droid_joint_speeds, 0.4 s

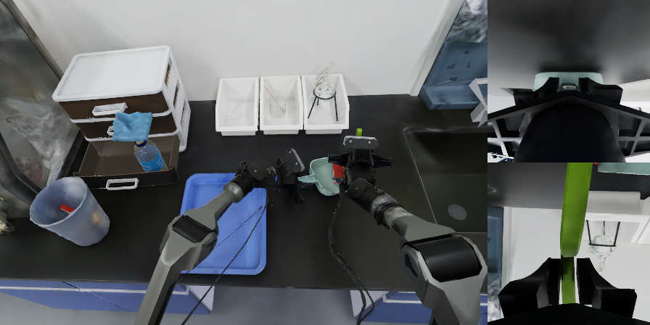R joints 13 117 -71 47 -28 -40, 561 -241 145, 93 -13 -33, 12 99 -7, 16. L joints -27 147 -117 -67 36 87, 505 -98 39, 31 -76 -56, 92 38 0, 26. Camera -8 -4 852, 58 11 -81, 7 -99 -9

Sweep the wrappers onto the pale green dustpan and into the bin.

[-0.13, -0.04, -0.05, -0.34, 0.16, 0.21, 0.88, 0.00, 0.00, 0.00, 0.00, 0.00, 0.00, 1.00]
